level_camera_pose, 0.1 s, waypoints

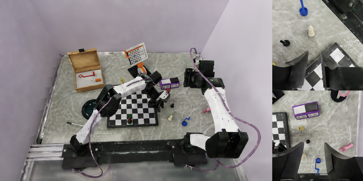R 323 728 497, 0 72 69, 100 1 -1, 52. L 174 871 401, 64 52 -56, -63 -5 -78, 30. Camera 953, 2 86 52, 100 -2 0
R581682374500572569600501499052 L544718350564552444437495422030

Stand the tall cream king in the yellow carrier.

R580682374499572570600501499052 L550719349565549442434499425030
